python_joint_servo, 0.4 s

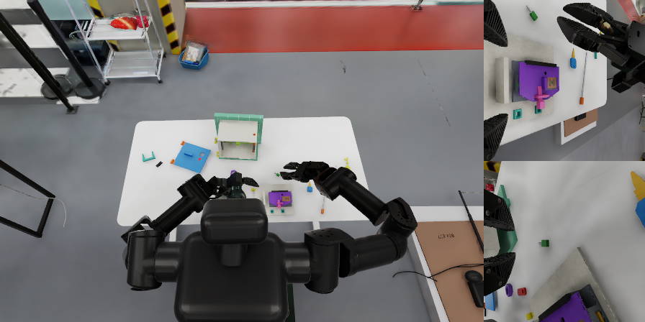R joints -39 -66 58 -102 131 -26 -22, 490 -209 71, 42 58 -70, -81 58 0, 29. L joints -21 28 -46 -102 7 25 -47, 364 -101 57, 3 -86 -51, -100 -3 -1, 83. Camera -122 -30 1256, 49 1 -87, 1 -100 -1
right.servo_j([-0.682, -1.146, 1.014, -1.783, 2.279, -0.453, -0.383])
right.gripper.move(0.029)
left.servo_j([-0.360, 0.487, -0.811, -1.787, 0.126, 0.435, -0.825])
left.gripper.move(0.083)

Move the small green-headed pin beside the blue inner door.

right.servo_j([-0.658, -1.072, 1.044, -1.690, 2.329, -0.403, -0.383])
right.gripper.move(0.030)
